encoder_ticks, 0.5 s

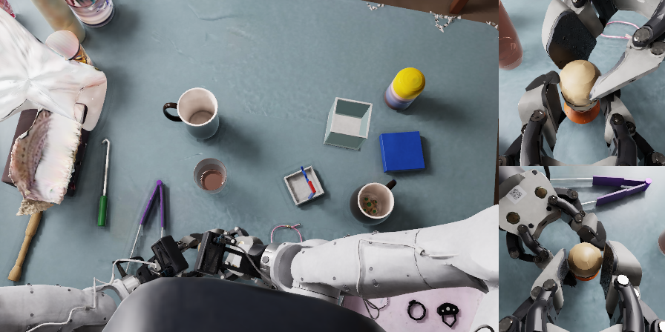R joints 2 -73 -54 -107 -13 15 -15, 243 85 75, 7 83 -55, 100 -9 0, 36. L joints 58 -38 13 -101 44 27 35, 242 87 43, 65 -70 -29, -73 -68 0, 41. Camera 189 -6 1039, 23 4 -97, 17 -99 0
2074,1222,1431,828,1896,2216,1877,36,2714,1621,2200,901,2547,2360,2444,41

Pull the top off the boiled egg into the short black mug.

2127,1247,1439,767,1909,2218,1899,30,2713,1620,2200,900,2547,2360,2444,34
